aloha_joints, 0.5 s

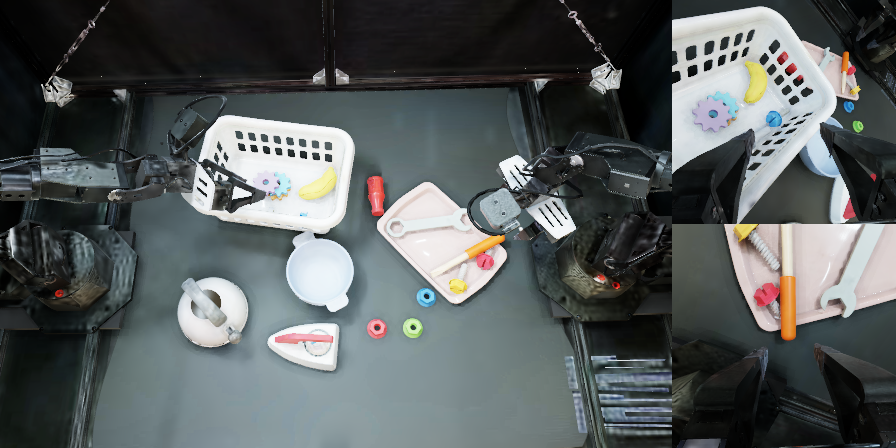R joints -34 -37 60 13 60 -66, 59 -310 92, -9 19 -98, 89 46 1, 42. L joints 19 -26 59 -4 -1 -33, 110 137 153, 25 -80 -55, -64 -56 52, 61. Camera -293 -6 942, 39 0 -92, -2 -100 -1
[0.336, -0.448, 1.037, -0.073, -0.013, -0.577, 1.00, -0.600, -0.651, 1.049, 0.222, 1.053, -1.159, 0.70]

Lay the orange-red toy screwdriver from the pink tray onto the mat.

[0.336, -0.448, 1.037, -0.073, -0.013, -0.577, 1.00, -0.572, -0.565, 1.129, 0.253, 0.892, -1.182, 0.68]
